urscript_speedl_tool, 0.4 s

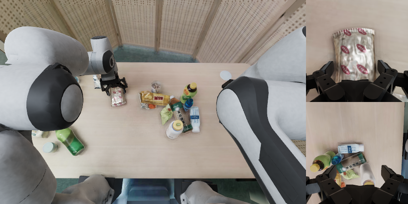R 253 476 167, -1 100 2, -9 1 -100, 85. L -209 769 368, 7 92 -38, -98 -1 -18, 85. Camera 791, 1 93 38, 100 -1 0

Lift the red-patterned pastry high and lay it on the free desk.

speedl(in_tool([0.000, 0.000, 0.000, 0.00, 0.00, 0.00]), a=5) # right
rq_move(0) # right
speedl(in_tool([-0.001, -0.001, 0.000, 0.00, 0.00, 0.00]), a=5) # left
rq_move(0) # left
